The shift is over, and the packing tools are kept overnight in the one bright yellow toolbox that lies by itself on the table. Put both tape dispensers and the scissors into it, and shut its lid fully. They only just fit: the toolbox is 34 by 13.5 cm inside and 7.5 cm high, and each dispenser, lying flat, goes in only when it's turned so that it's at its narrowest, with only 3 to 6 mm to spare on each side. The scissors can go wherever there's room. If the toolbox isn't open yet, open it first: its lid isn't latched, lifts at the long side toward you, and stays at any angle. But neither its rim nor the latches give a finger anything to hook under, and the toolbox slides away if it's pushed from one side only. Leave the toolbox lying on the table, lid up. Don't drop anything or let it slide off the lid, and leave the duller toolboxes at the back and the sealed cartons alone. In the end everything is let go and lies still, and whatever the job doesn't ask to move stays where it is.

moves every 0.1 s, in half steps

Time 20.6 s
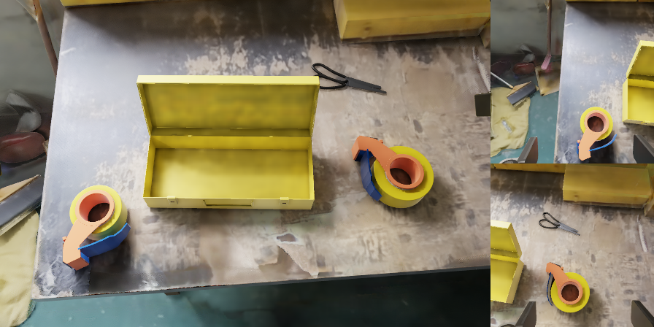C565 R587634338493586550599499515088 L408633313492587549599501513087

R493526505499486492500 L504524503497492494500
R485550510496472482500 L511548505497484490500
R476584515492444469495 L521594509491462479495
R468608520491422457495 L528630513486442467495
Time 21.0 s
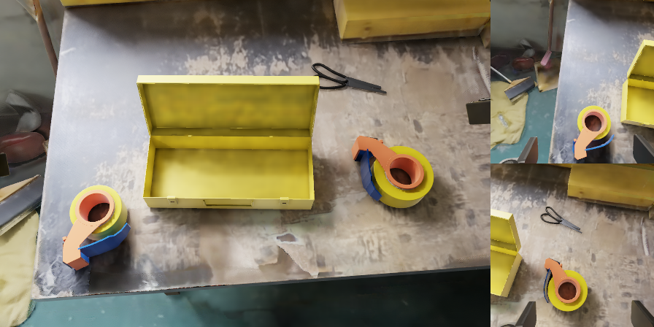C565 R586639339494587548596493525088 L409639313493588547598498520087

R466620522488404449493 L534654514481422460492
R466624522487394445490 L536664516478408454490
R470620520485388445495 L538664513476400455492
R472616520485384447500 L538662513474394455494
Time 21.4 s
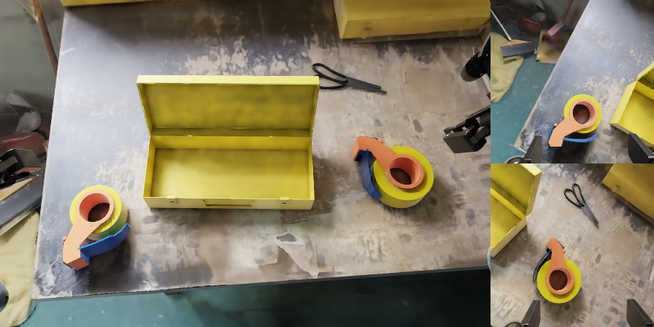C565 R582654341495591541574476563080 L413657315494593537583484553079

R474612517484382450500 L536658512473390459493
R474608517484380452500 L535654510473388461495
R476604515482378454500 L535654510472386465494
R476602515483378458500 L537652510472386469494
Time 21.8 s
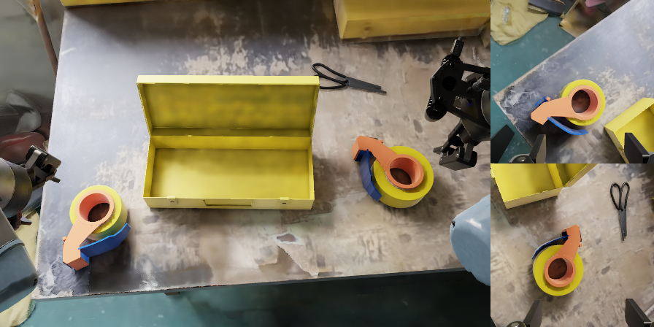C565 R579667344496595532528470591079 L417676317496597524546480586074

R476600515483376460494 L539658509471384473500
R478600515481376464494 L541662509469384478500
R476600517482374466492 L541670509470388484500
R476600517480374470490 L541678507470392488500
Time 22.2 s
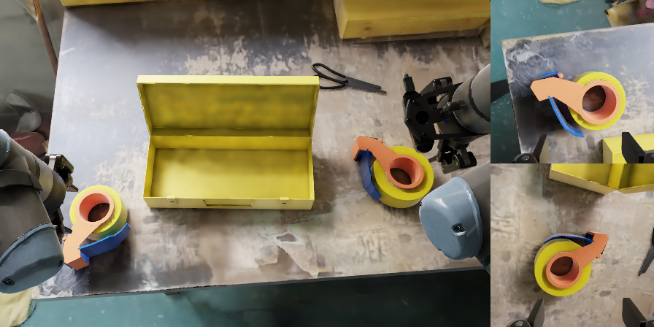C565 R576677345497597524480476595075 L421693318498599512505488599070

R476602517480374472495 L533660504477412491500
R476604517481372476500 L525642503481432494500
R474610517479372480500 L516598500488456497500
R474614517480372482500 L510562499492474499500
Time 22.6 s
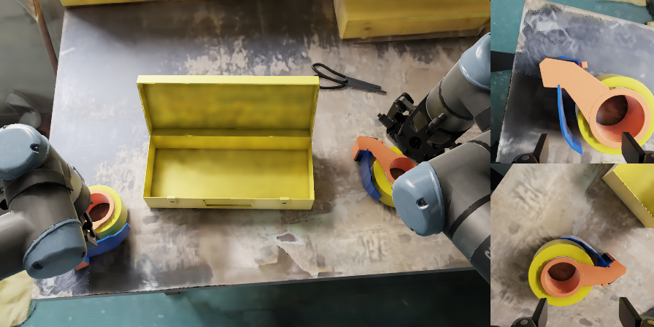C565 R573691348498599513427490568069 L425712319500600501468499595070

R472626518480372486500 L506534499496486499500
R472634518478372489500 L502518500498494500500
R478630515483390492500 L502510500
R483624512485408494500 L502506500
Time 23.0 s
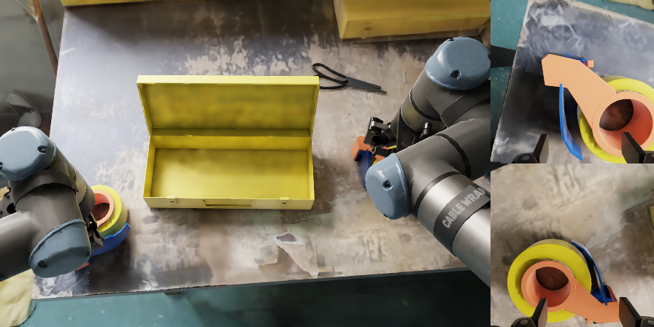C565 R569707350499600504403498523069 L425716319500600500464500593070

R489592507490438497500
R494560503494462499500
R496534500496480499500
R498518500498490500500
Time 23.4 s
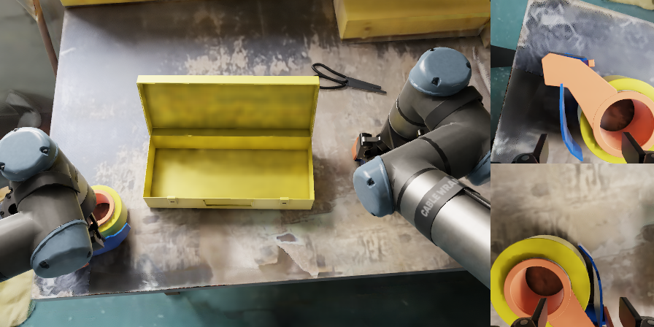C565 R569715350500600500400500503069 L426716319499600500464500593070

R500508500
R500504500
hold
hold
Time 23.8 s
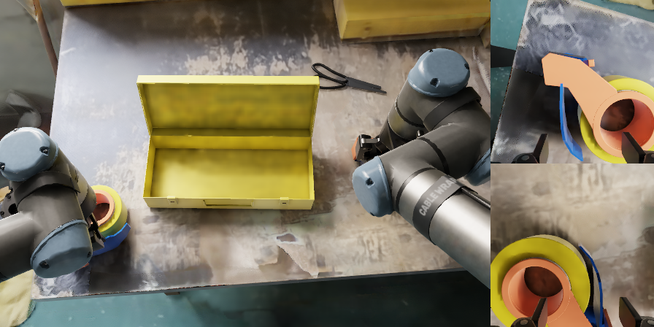C565 R568716350500600500400500501069 L426716319499600500464500593070

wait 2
R498518500
R498538500500498498500
R498560500
R498578500
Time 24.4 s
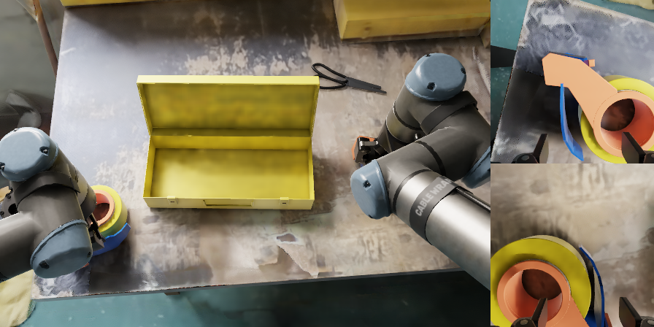C565 R568719350500600500400500501069 L426716318500600500464500593070

R500576500
R500570500
R500550500
R500532500
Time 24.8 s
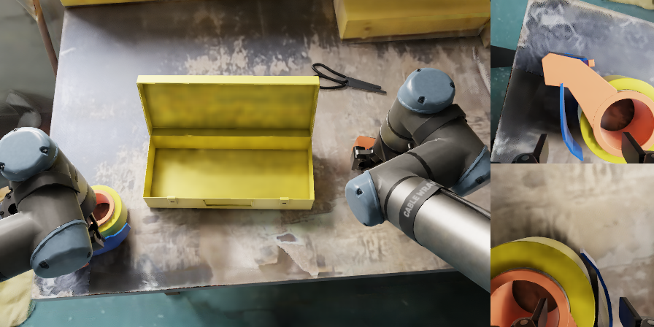C565 R568728350500600500400500501069 L426716318500600500464500593070

R500518500
R500508500
hold
hold
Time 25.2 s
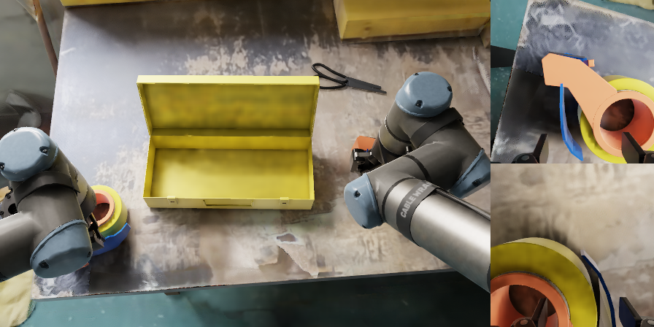C565 R568730350500600500400500501069 L426716318500600500464500593070

hold
hold
hold
R500498500500500500460
R498496500500500502460
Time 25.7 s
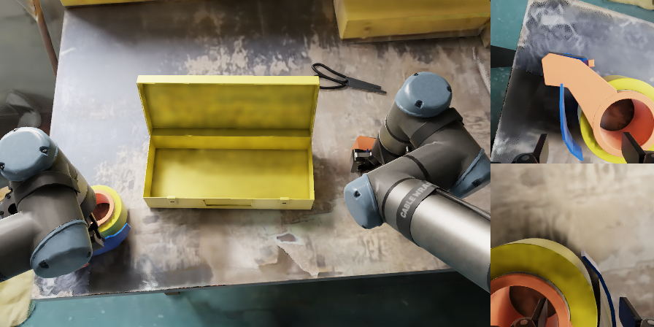C565 R568730350501600500400501500069 L426716319500600500464500593070

R498498500500500502460
hold
R500500502500500500460
R500500502500500500460
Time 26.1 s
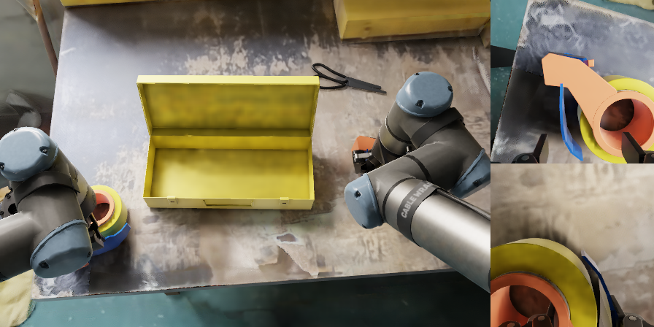C565 R568730350500600499400500500049 L426716319499600500464500593070

R500500502500500500460
R500500502500500500460
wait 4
R500474498
R498448498
R471416492500496500490
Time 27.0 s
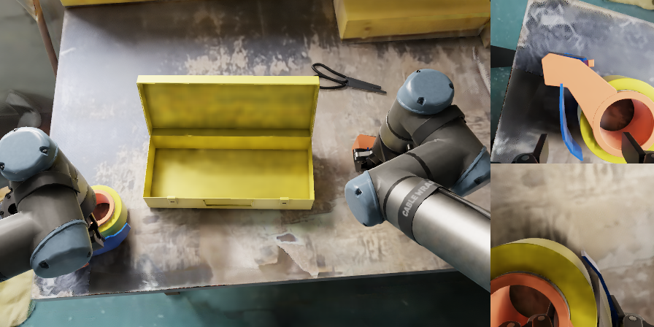C565 R568729350500600499400500500049 L426716319499600500464500593070

R442392487502492500490
R394384477502486500490
R357382469502482500490
R325394467500478500490
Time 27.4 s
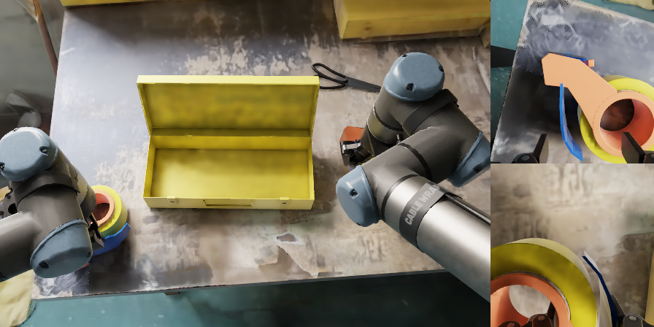C565 R557715348500600500400500495049 L426716319499600500464500593070

R302408466500474500490
R288436478500472500490
R277460487500470500490
R275488504500472500490
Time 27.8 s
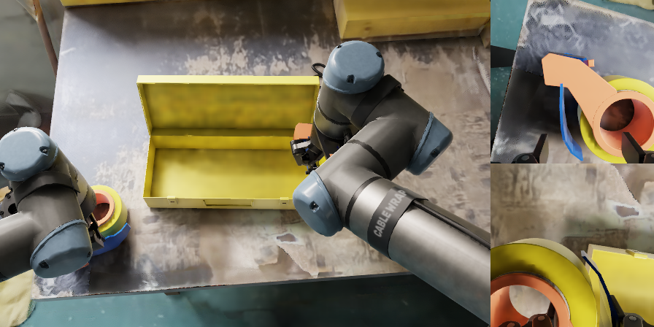C565 R533706346500600500401500484049 L426716319499600500464500593070

R276508515500474500490
R303518522500480500490
R330524525500484500490
R381518519500490500490
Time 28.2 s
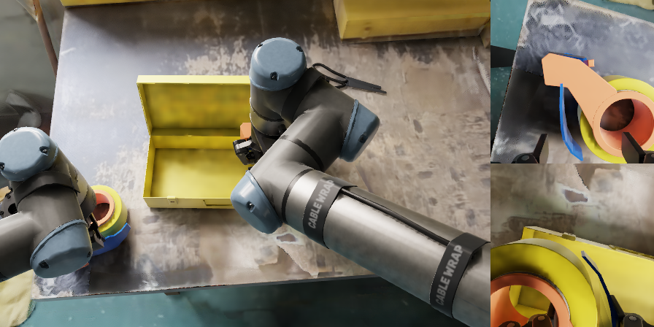C565 R508707348500600500403500475049 L426716319500600500464500593070

R425514513500494500490
R459508507
R480504502
R490502501
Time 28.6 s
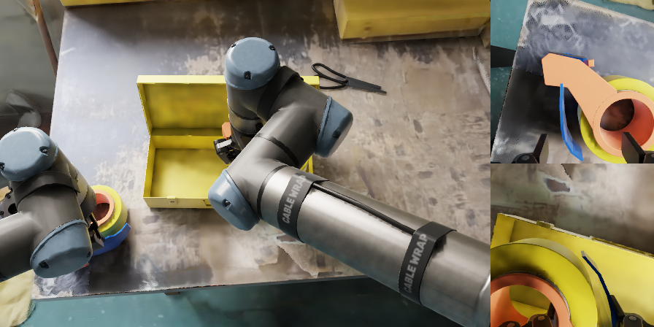C565 R502709349501600500404500473049 L426716319499600500464500593070

R494500501
hold
hold
hold
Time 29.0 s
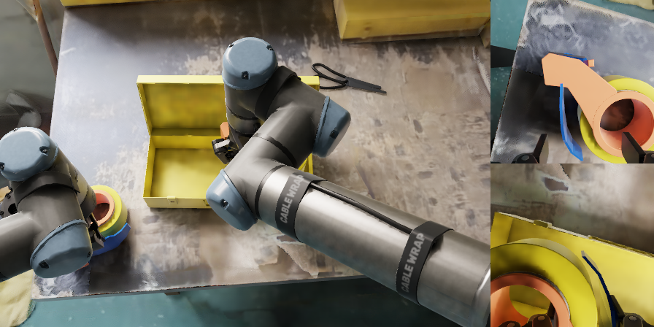C565 R501709350500600500404500473049 L426716319499600500464500593070

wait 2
R504512498
R504524498
R504534498
R504542498
R504544498
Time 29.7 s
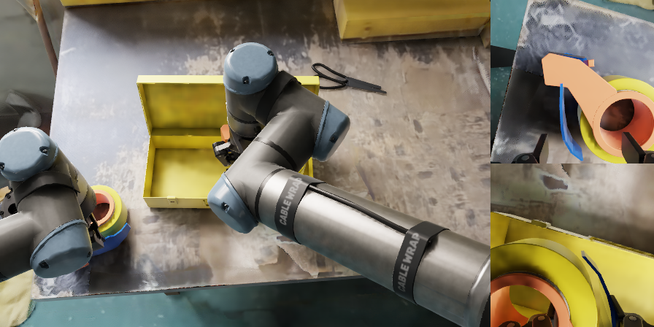C565 R501711349500600500404500473049 L426716319500600500464500593070

R502544498
R502548498
R502550498
R502562498
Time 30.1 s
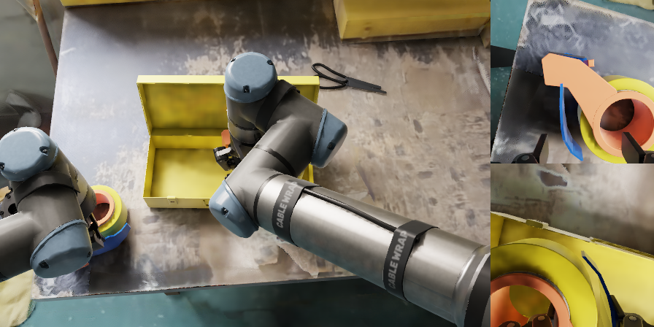C565 R501717349500600500404500473049 L426716319500600500464500593070

R502574498
R502572500
R504566500
R504546498
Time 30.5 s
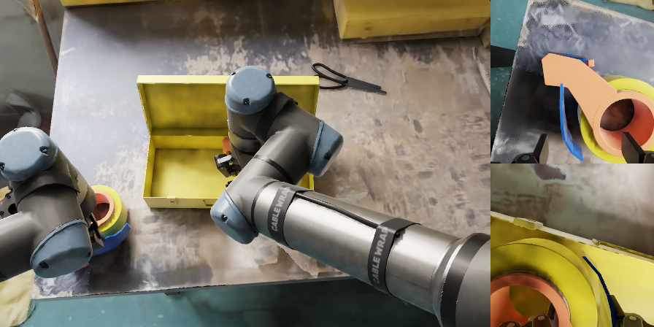C565 R501725349500600500404500473049 L426716319500600500464500593070

R504530498
R504518498
R502510500
R502506500
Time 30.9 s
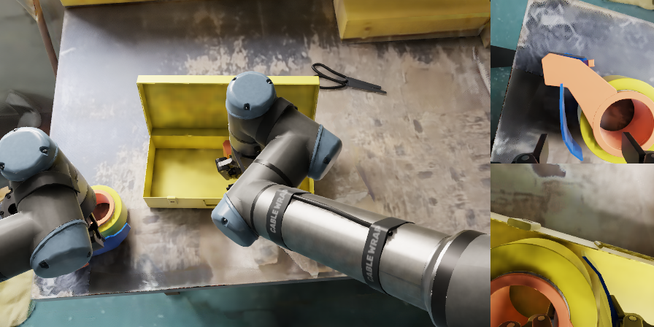C565 R501728349500600500404500473049 L426716319500600500464500593070

R502504500
hold
hold
hold
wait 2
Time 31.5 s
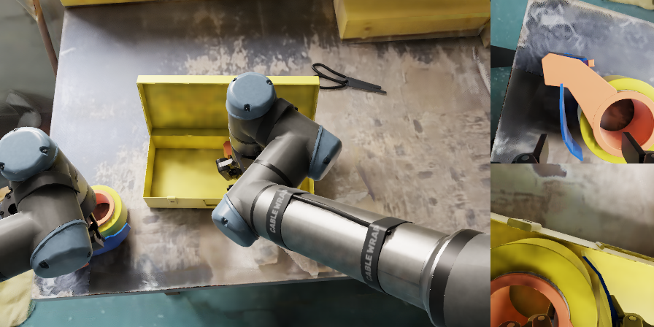C565 R501728349500600500404500473049 L426716319500600500464500593070

R500498500500500500514 L498518498
R500498500500500500509 L498538496
R500498500500500500509 L498562496
R500496500500500500509 L498578496
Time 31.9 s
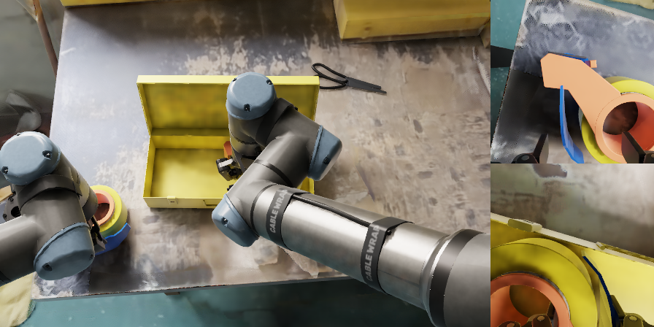C565 R502728349501600500404500473054 L426720318500600500464500593070

R498472500500500502508 L498578498
R498448500 L500572498
R502420502500504502500 L500552500
R506398501500506500500 L500534500
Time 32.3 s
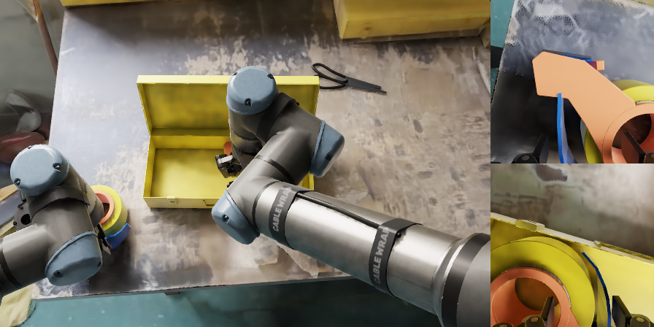C565 R502723349500600500404500473058 L426728318500600500464500593070

R539394507500520500500 L500518500
R572396511500534500500 L500510500
R619410520500554500500 L500504500
R654422525500572500500
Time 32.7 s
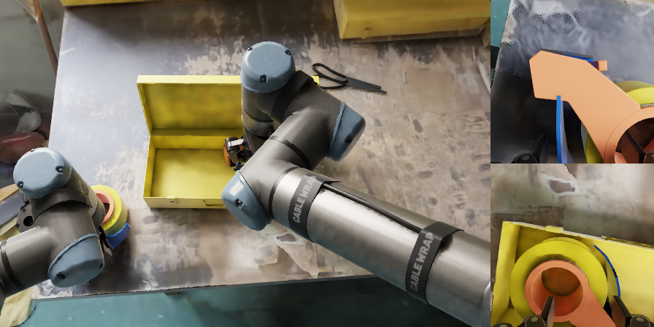C565 R509711351500600500401500486058 L426730318500600500464500593070

R680436534500588500500
R694448539500600500500
R696460552500610500500
R693468563500618500500
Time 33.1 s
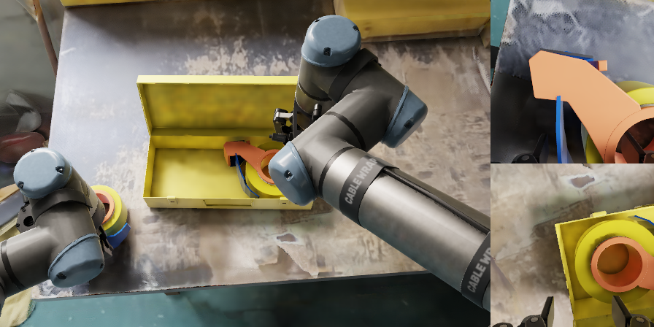C565 R531704356500600500403500525058 L426730318500600500464500593070

R676484585500620500500
R658498602500620500500
R627518630500620500495
R605538648500622500495
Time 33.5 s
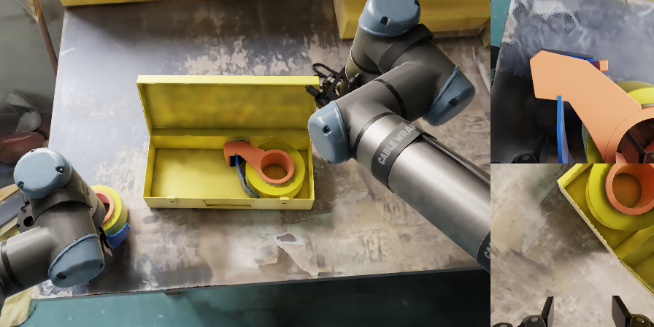C565 R551703368500600500428500569058 L426730318500600500464500593070

R577558668500622500495
R558572680500622500490
R541586686500618500500
R531594690500614500500
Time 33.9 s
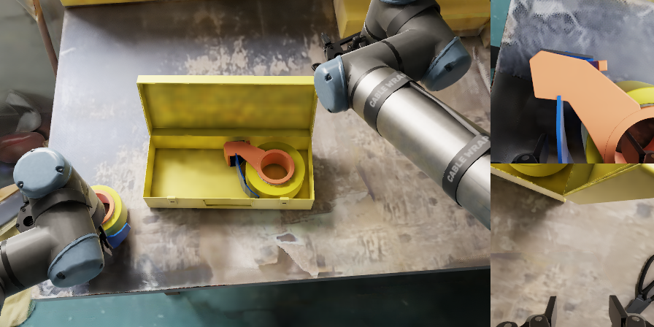C565 R558709386500600500465500594052 L426730318500600500464500593070

R522604683500602500500
R519610675500592500504
R513608637500572500505
R511604603500554500505
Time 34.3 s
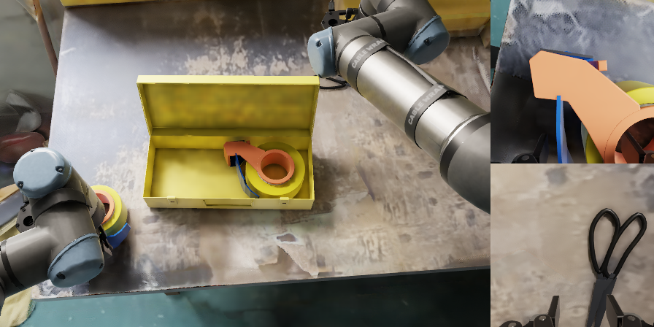C565 R561722409500600500509500600049 L426730318500600500464500593070

R506578566500536500505
R505554538500520500500
R502532520500512500500
R501518510
